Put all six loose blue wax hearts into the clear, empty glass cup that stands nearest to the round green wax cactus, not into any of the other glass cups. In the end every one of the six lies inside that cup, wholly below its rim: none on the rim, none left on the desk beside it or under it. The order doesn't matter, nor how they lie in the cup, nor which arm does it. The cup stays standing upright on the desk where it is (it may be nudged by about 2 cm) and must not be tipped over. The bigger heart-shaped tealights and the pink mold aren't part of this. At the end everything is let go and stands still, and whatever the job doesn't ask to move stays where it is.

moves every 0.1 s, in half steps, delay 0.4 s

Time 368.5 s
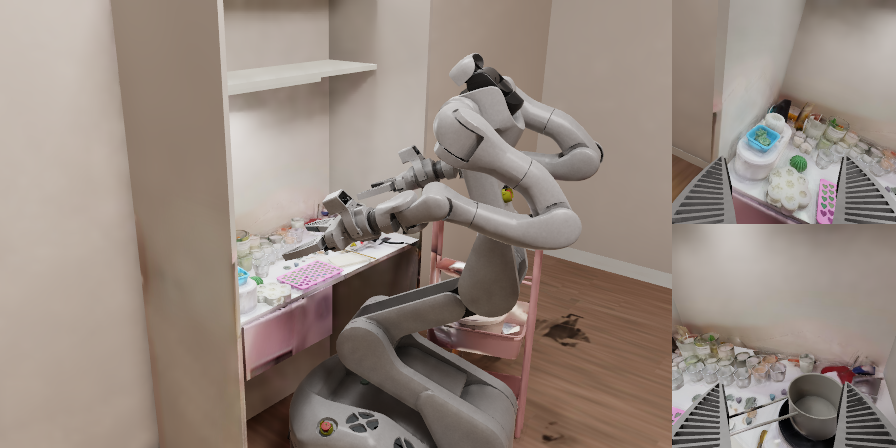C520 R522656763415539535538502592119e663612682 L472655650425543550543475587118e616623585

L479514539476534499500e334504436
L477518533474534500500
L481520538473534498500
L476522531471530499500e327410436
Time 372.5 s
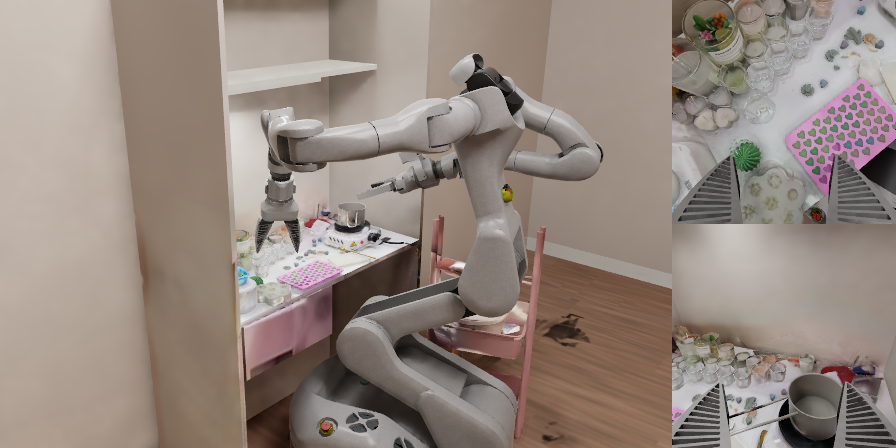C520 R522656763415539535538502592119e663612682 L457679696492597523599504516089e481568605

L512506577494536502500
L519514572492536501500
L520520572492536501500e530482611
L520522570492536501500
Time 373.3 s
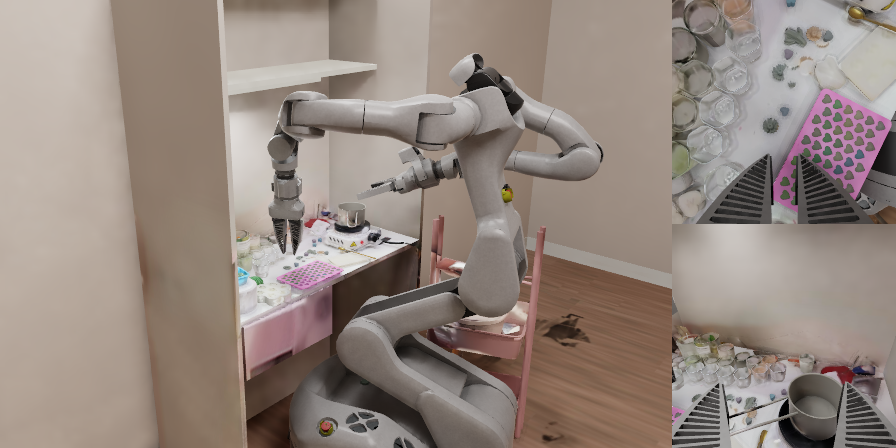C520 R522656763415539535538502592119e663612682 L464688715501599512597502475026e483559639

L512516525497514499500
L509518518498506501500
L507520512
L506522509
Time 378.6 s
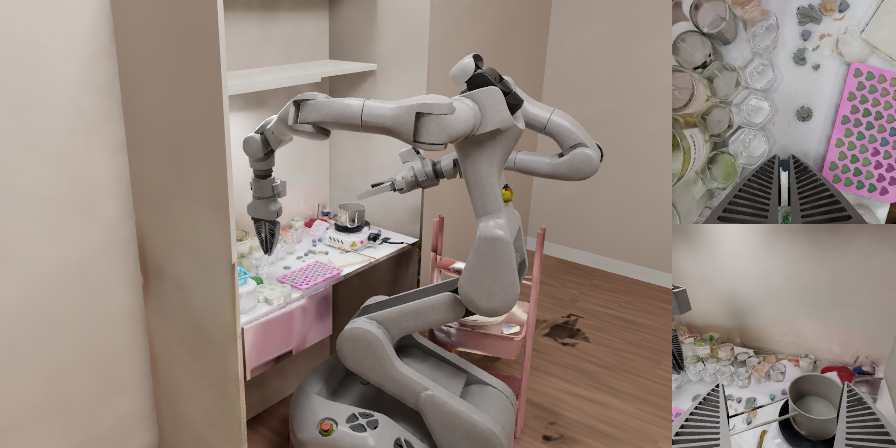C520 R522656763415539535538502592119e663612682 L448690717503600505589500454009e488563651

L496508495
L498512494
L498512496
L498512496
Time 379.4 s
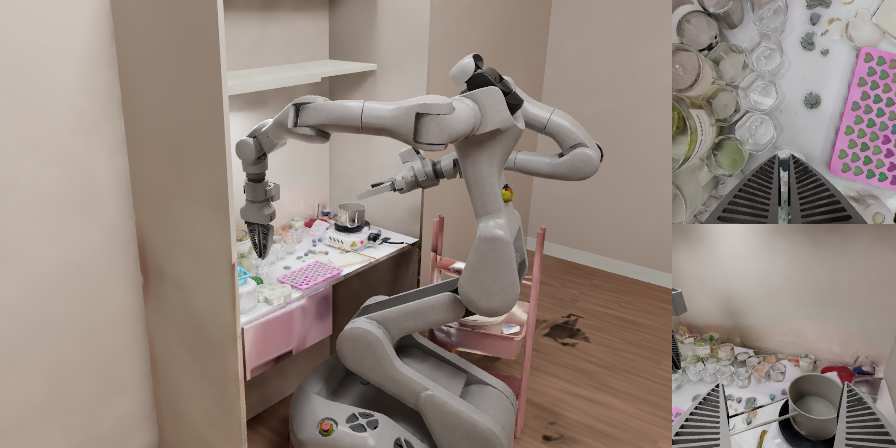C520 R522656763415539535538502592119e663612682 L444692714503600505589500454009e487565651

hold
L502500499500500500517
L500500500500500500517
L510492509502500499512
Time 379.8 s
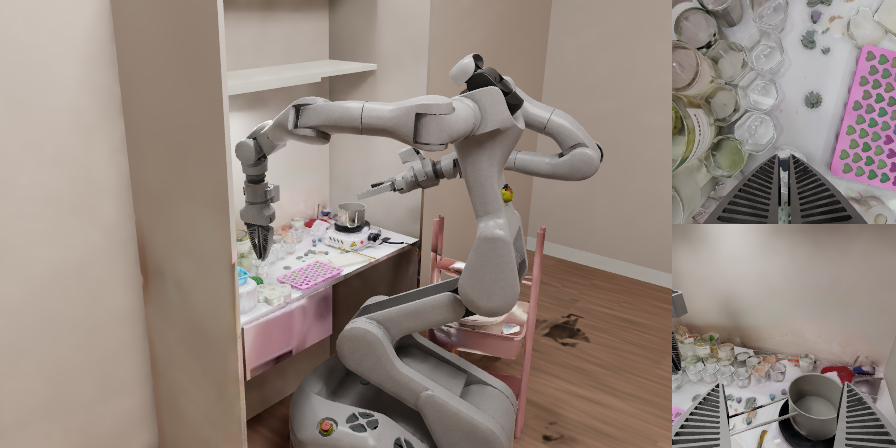C520 R522656763415539535538502592119e663612682 L444693714503600505589500454009e487566651

L519482520
L535482538504500500500
L547486552505500502500
L555492555505500502500
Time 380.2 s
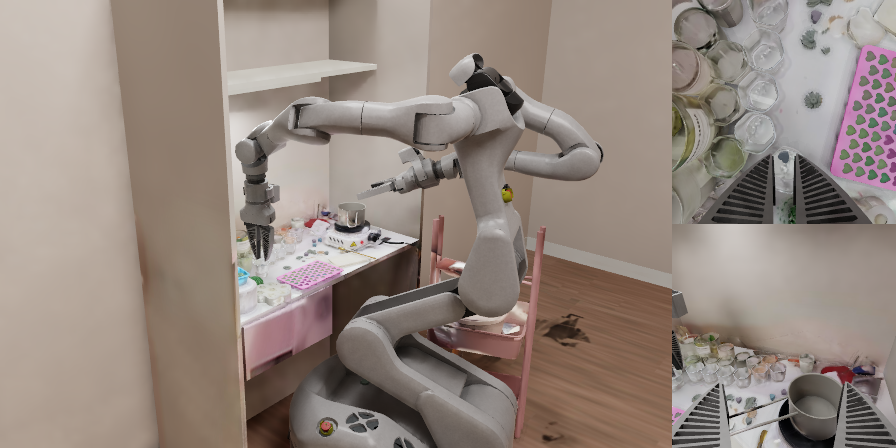C520 R522656763415539535538502592119e663612682 L444693714503600505589500454022e487565651

L556494557505500502500
L555498555504500500500
L557502555504498500500
L559506556504498500500
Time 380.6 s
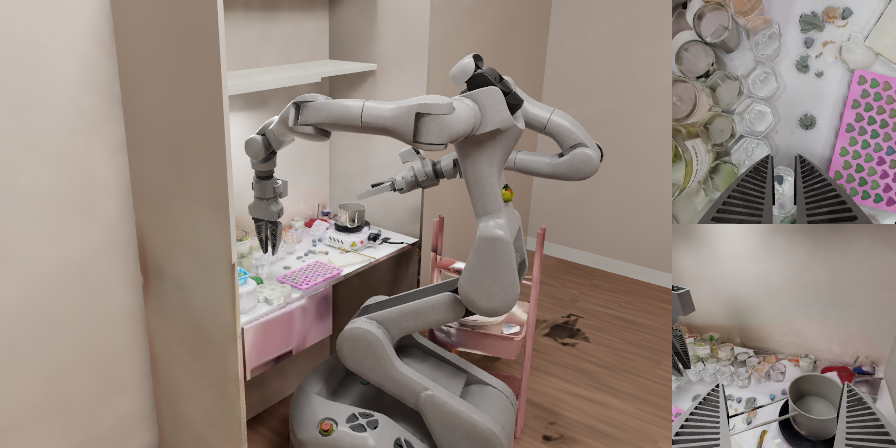C520 R522656763415539535538502592119e663612682 L450691721501600508588503453023e488564652

L561508555504500500500
L541506533e505516511
L538510530e507520512
L536518531502498499500
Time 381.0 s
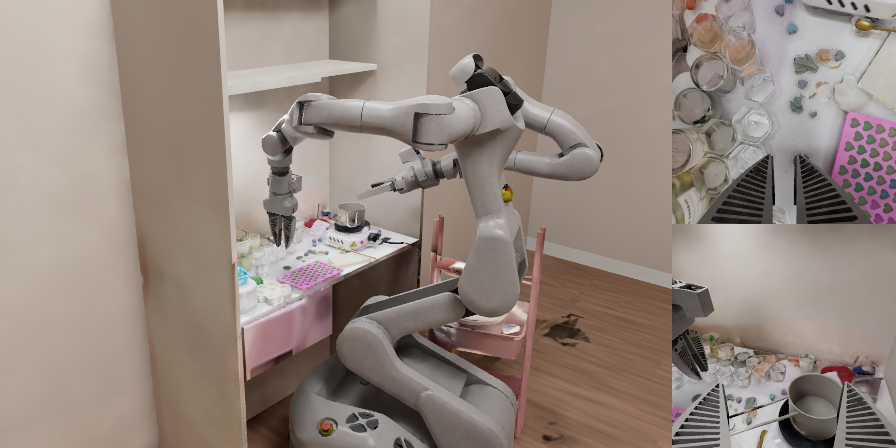C520 R522656763415539535538502592119e663612682 L459690733499599512588506454023e490564656

L540518534
L531514528503500501500
L524508521
L517512515
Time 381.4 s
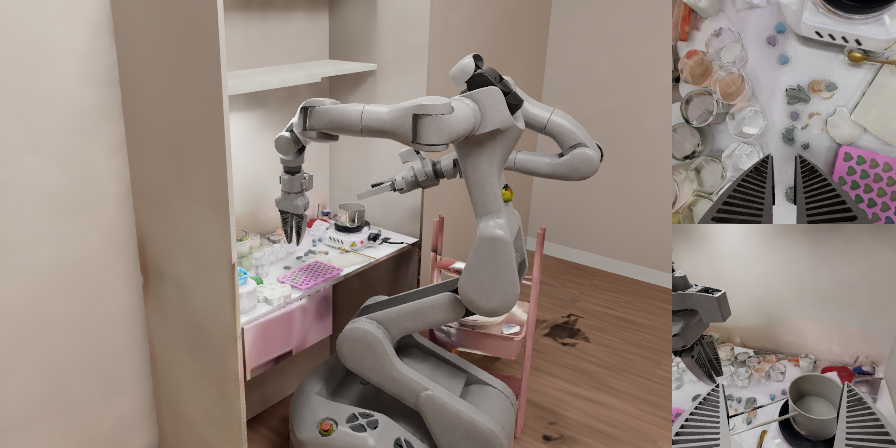C520 R522656763415539535538502592119e663612682 L467691741499599514588508454023e492567659

L513514512
L511514511
L507510508
L506510509
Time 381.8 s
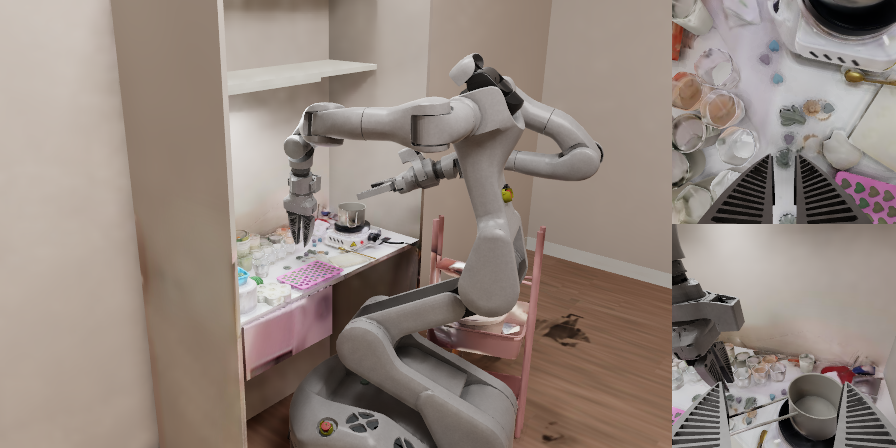C520 R522656763415539535538502592119e663612682 L472694746498599516588509453023e494570662

L506510509
L506510509
L505510507
L503506503
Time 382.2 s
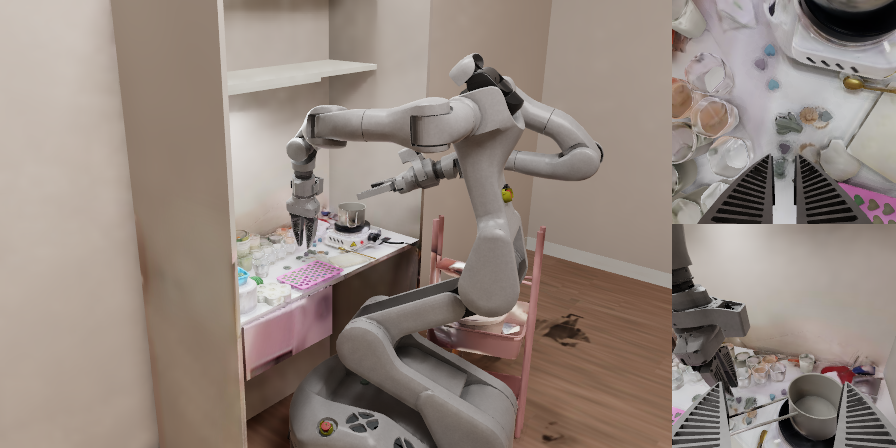C520 R522656763415539535538502592119e663612682 L474696748499599516588508454023e496572665

hold
hold
hold
L499510503
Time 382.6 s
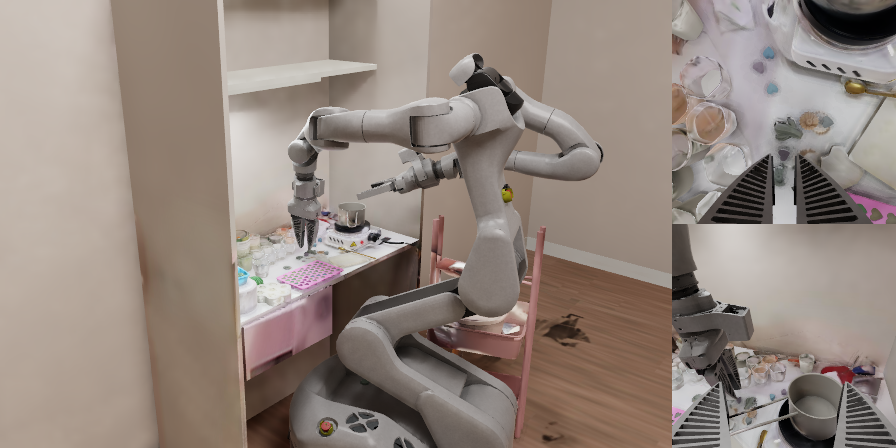C520 R522656763415539535538502592119e663612682 L475698749499599516588508454023e497573666

L500516504
L502518504
L502514504
L501510502
L503510501
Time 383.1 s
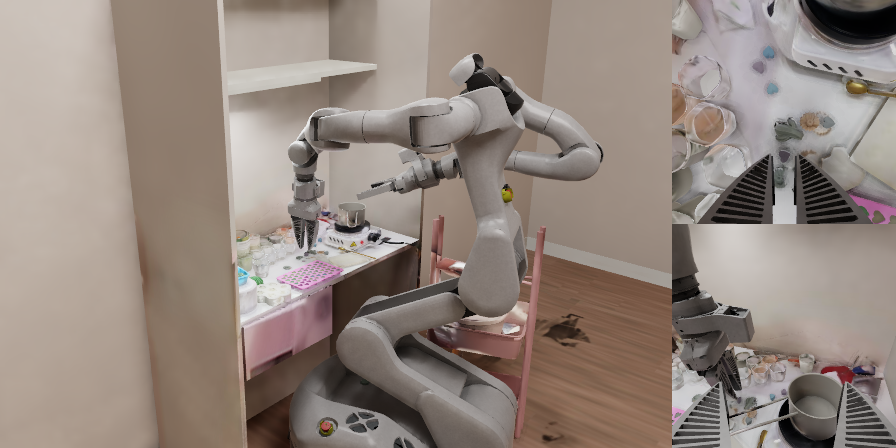C520 R522656763415539535538502592119e663612682 L475699749499599516588509454023e497574666

L503512501
L502508499
L502506499
L501506502
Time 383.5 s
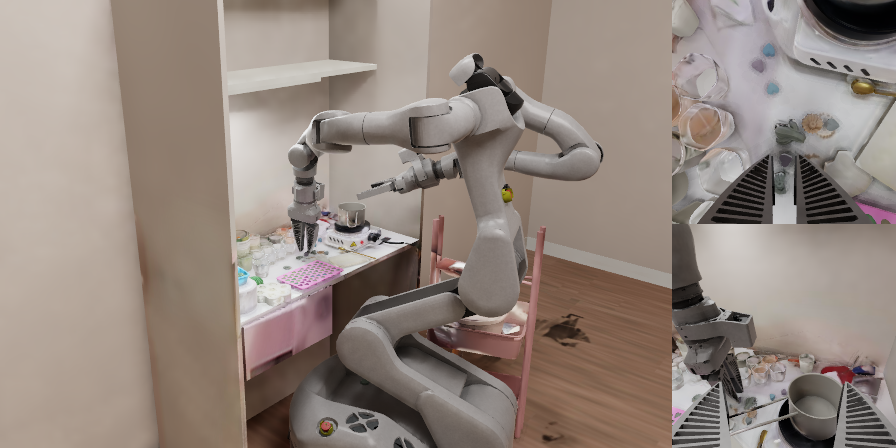C520 R522656763415539535538502592119e663612682 L474702750498599516588509454023e499576668

L500504500
hold
hold
hold
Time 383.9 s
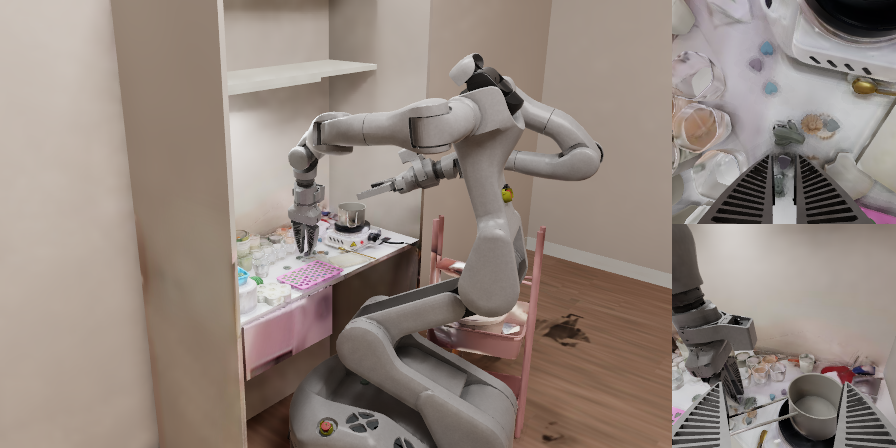C520 R522656763415539535538502592119e663612682 L475703750499599516588509454023e499577668

hold
L502502499500500500483
L502502499500500500483
L500502500500500500493
hold
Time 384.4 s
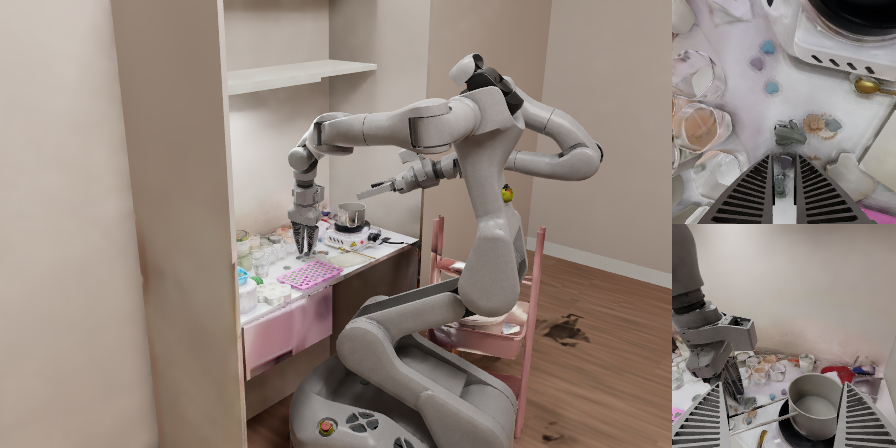C520 R522656763415539535538502592119e663612682 L474704750498599516588509454023e499577668

L498484496
L496468491
L481454475
L470450465500496500500
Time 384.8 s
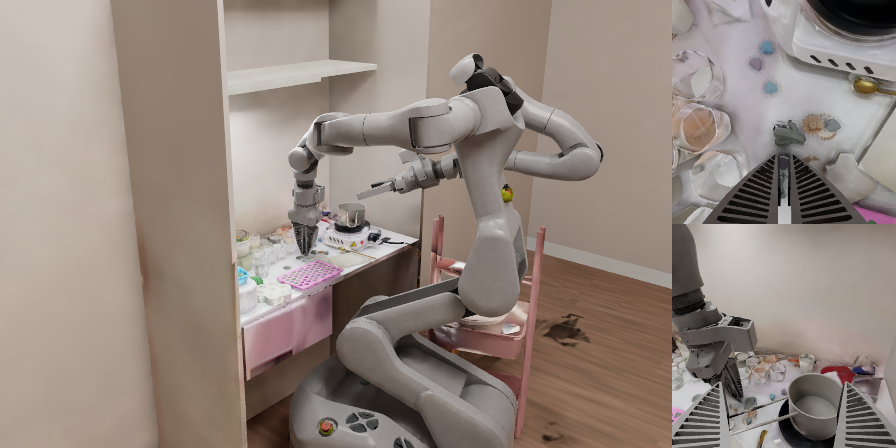C520 R522656763415539535538502592119e663612682 L475704750499599516588509454009e499577668

L458456455500490500500
L451464449500488500500
L451470449500488500500
L451476449500488500500
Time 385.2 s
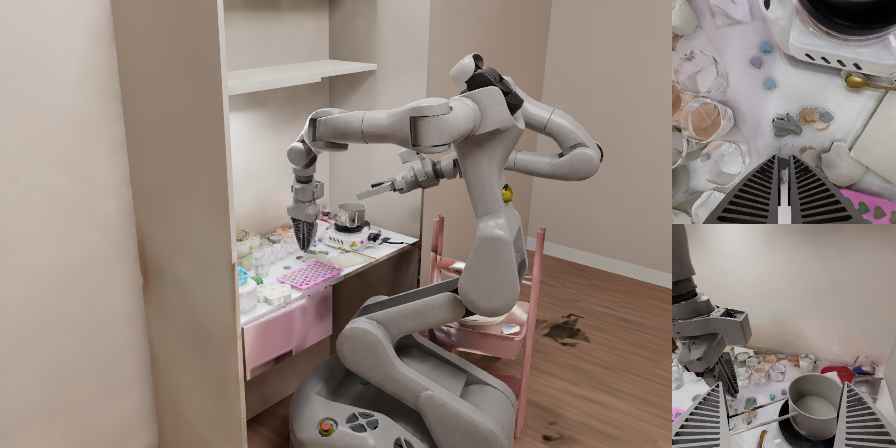C520 R522656763415539535538502592119e663612682 L474700748499599516588509453009e496574665

L450482447500488500500e472496447
L450484447500490500500e474500446
L450494441500490500500
L448496441500488500500
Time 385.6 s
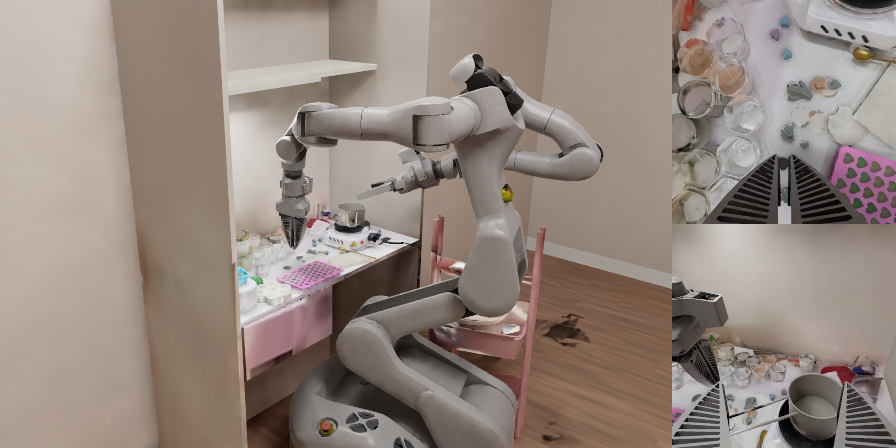C520 R522656763415539535538502592119e663612682 L465693737498599515591508459009e489568655

L447494444500488500500
L450494451500490500500
L459496458500492500500
L465498467501494502500
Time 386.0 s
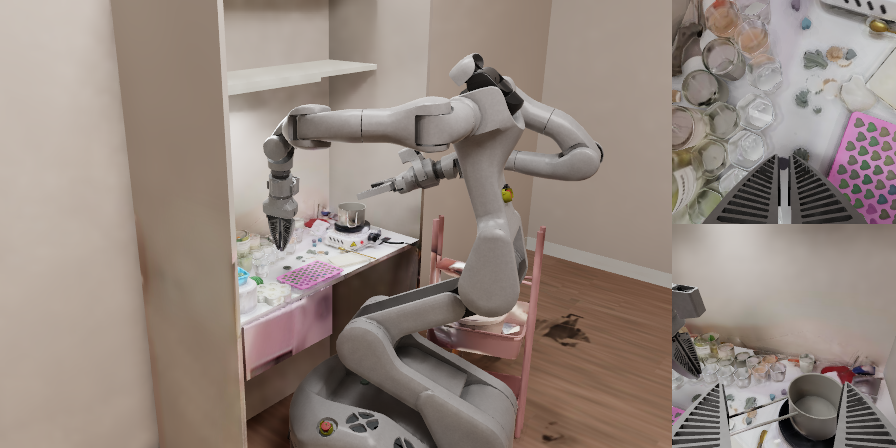C520 R522656763415539535538502592119e663612682 L456691727497599515593508465009e485568646

L472498473501494502500
L476498479
L483498485
L485502491
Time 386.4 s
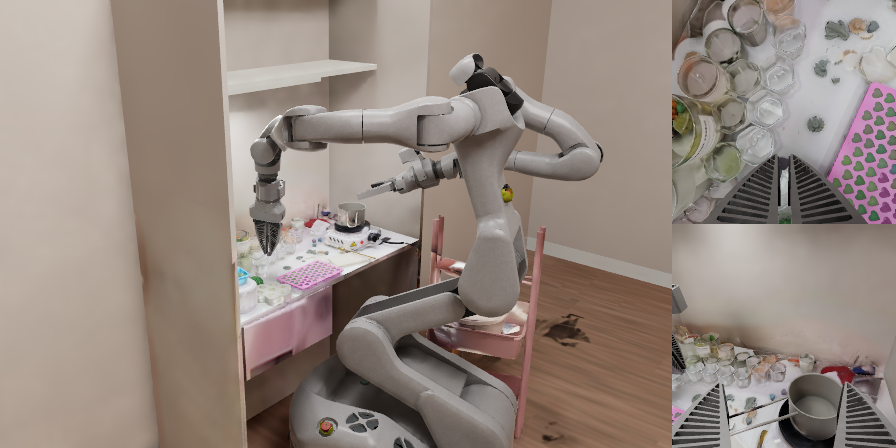C520 R522656763415539535538502592119e663612682 L447690718496599515596508472009e482567639

L488504492
L488506492500498500500
L490506491
L493508492
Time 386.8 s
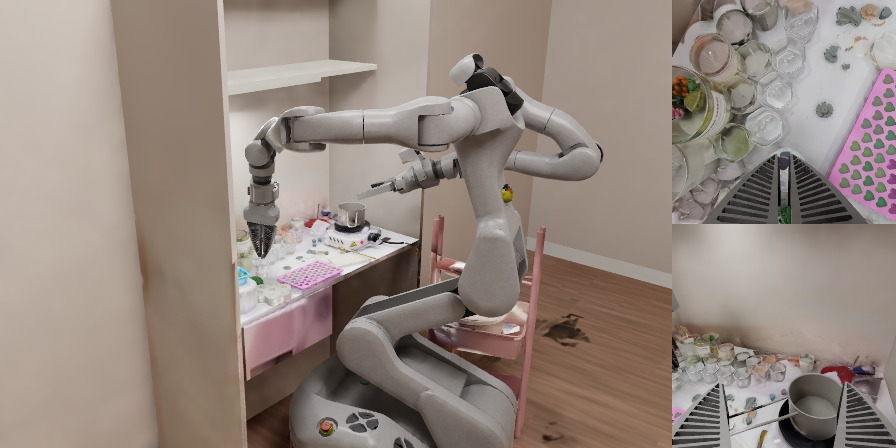C520 R522656763415539535538502592119e663612682 L444691714495599515596508474009e482567636

L491508493
L491506493
L494502496
L497502497
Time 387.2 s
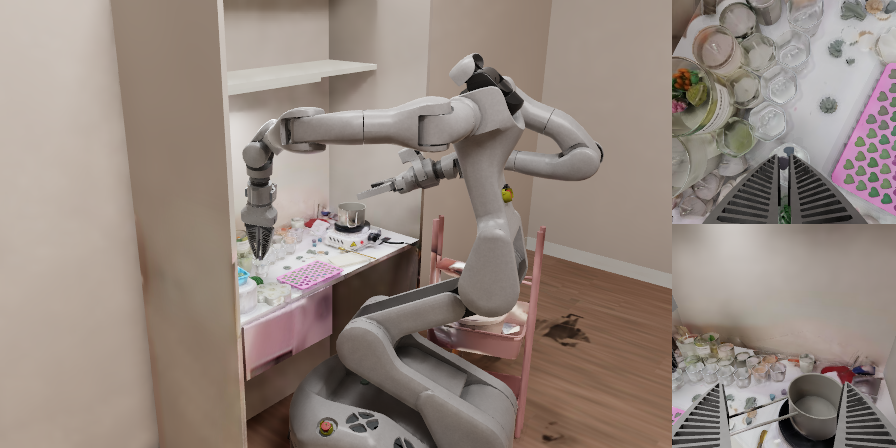C520 R522656763415539535538502592119e663612682 L442692712495599515596509474009e481568636

hold
hold
hold
hold
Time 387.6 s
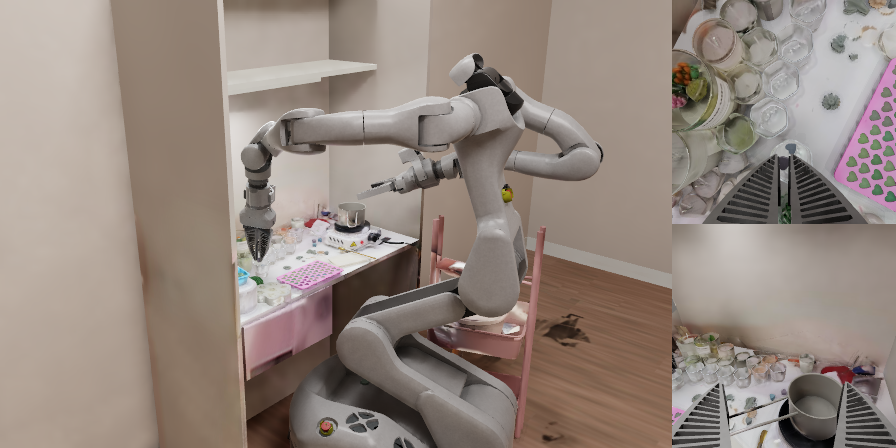C520 R522656763415539535538502592119e663612682 L441692712495599515596508474009e481568635

L497500499500500500516
L498498501500500500516
L509492511502498499512
L518486523506496498500
L534486542507494497500
L544492549509494494500
L551496557509494494500
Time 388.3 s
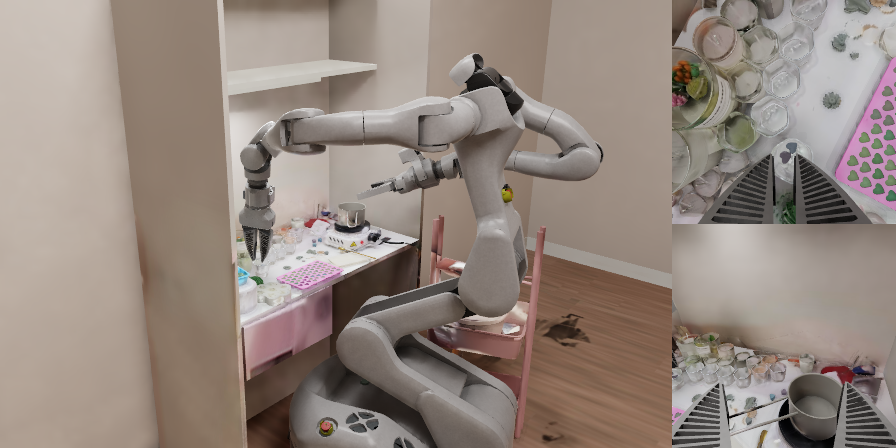C520 R522656763415539535538502592119e663612682 L441692711495599515596509475022e481568635

L552498559510494494500
L552500554509494494500
L552502552509494494500
L556502557509494494500
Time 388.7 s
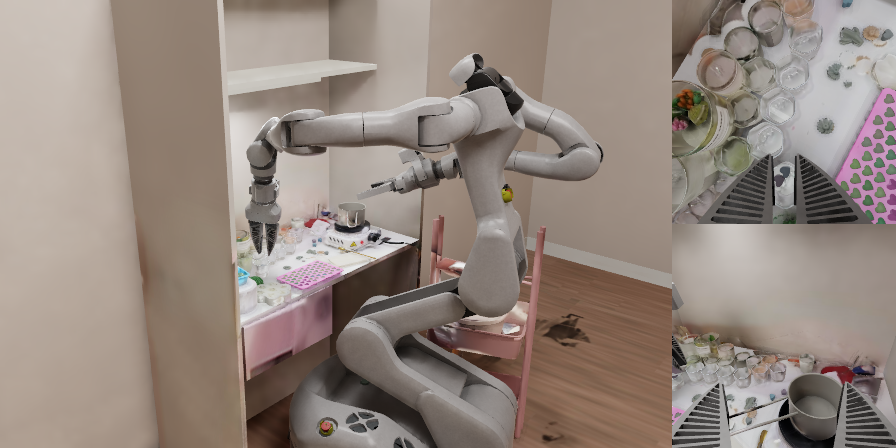C520 R522656763415539535538502592119e663612682 L446690720496598521597509479023e481569636

L558504556508494493500
L558506556508494493500
L554506558510492494500
L552506554509492494500
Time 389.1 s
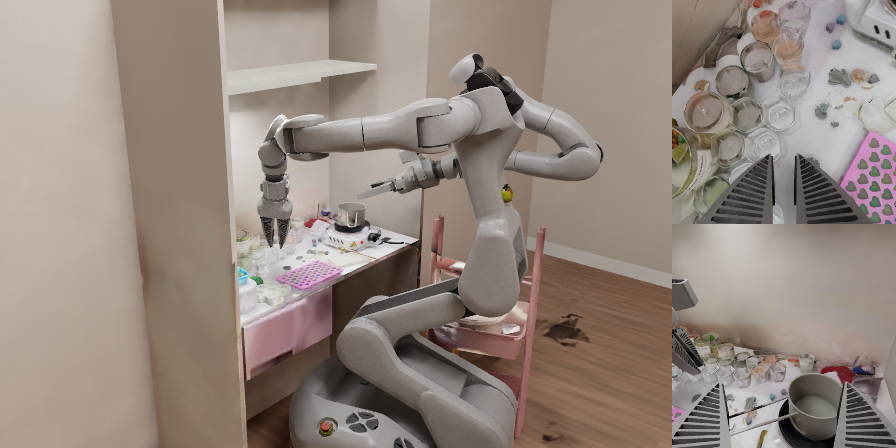C520 R522656763415539535538502592119e663612682 L454689731497596527598507484023e482573638

L556510553508494493500
L556510557510494492500
L553512556508494493500
L550518555506496493500
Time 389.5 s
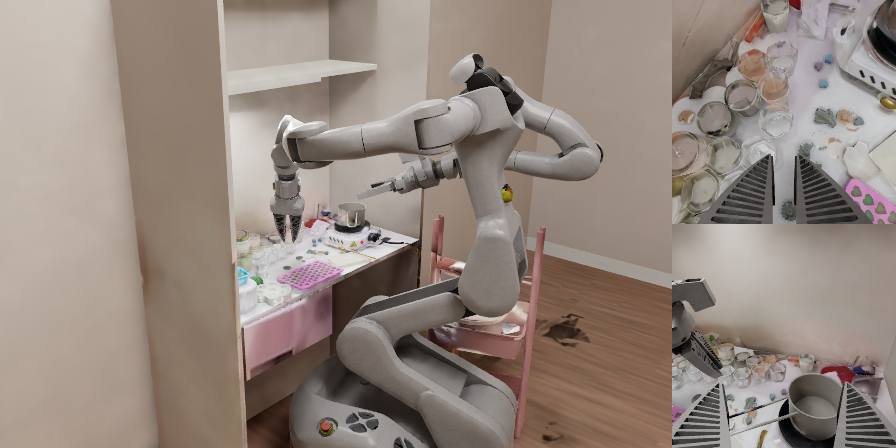C520 R522656763415539535538502592119e663612682 L463689744499594534599506489023e483578641

L547520552507496495500
L541516548507496495500
L536514540505498496500e514504529
L526514533e514494529
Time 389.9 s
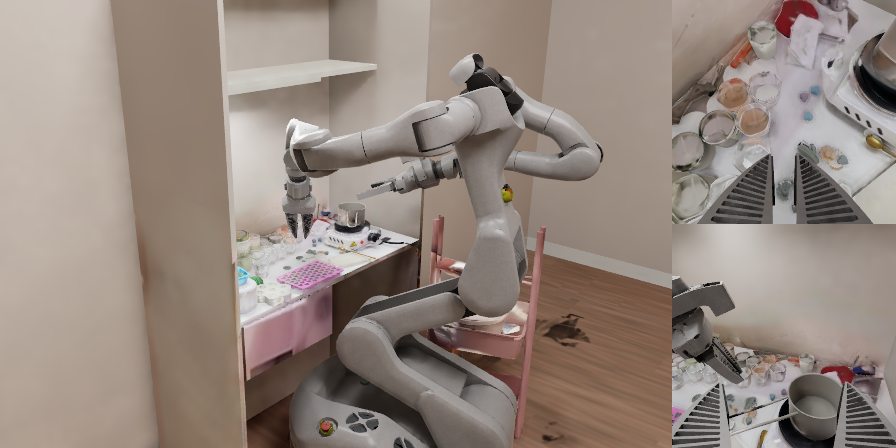C520 R522656763415539535538502592119e663612682 L472691755500592540600503493023e485585645

L511510526
L509508522
L509508518
L508508514
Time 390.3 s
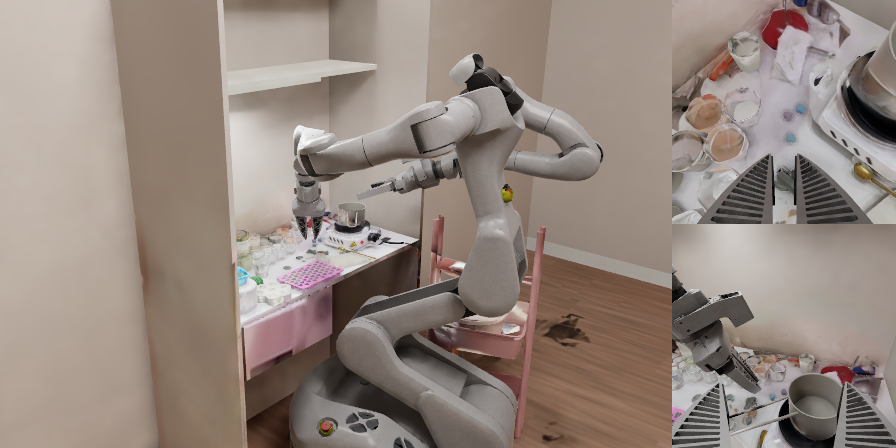C520 R522656763415539535538502592119e663612682 L478695763502590543600500495023e489588651

L507508512
L506508510
L508508510
L508508510
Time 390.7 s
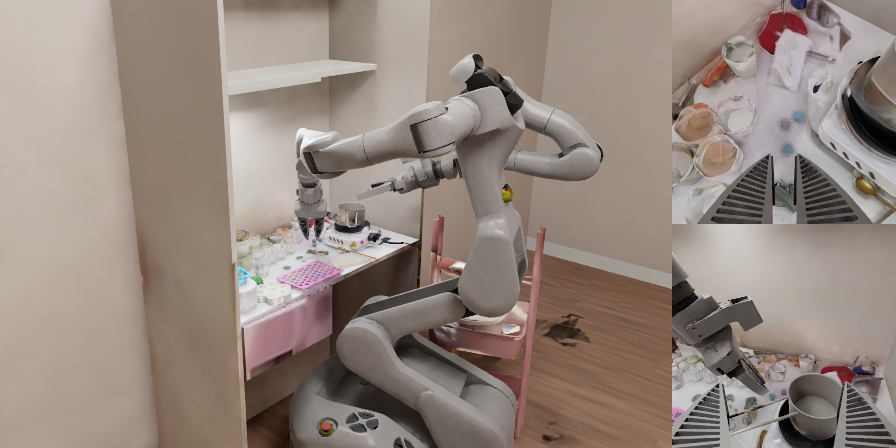C520 R522656763415539535538502592119e663612682 L479697766501590543600501496023e491588654

L505504507
L503500503
hold
hold
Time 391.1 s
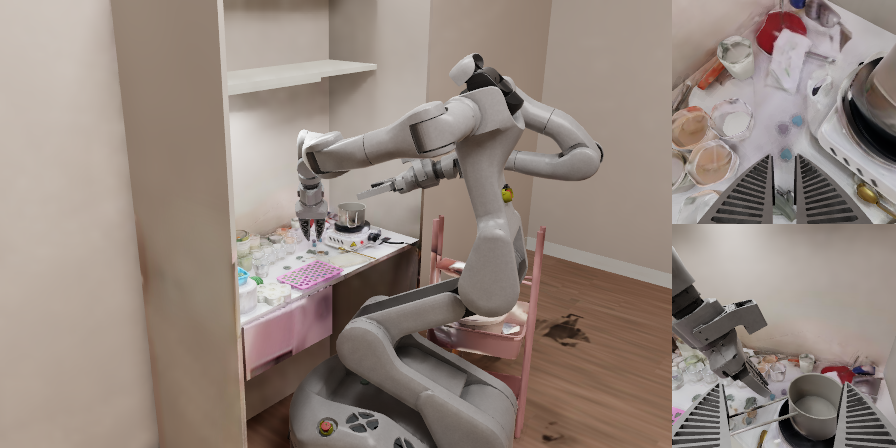C520 R522656763415539535538502592119e663612682 L480698768501590543600501496023e492588656

L502508506
L502514510
L504516509
L504512509
L504508505
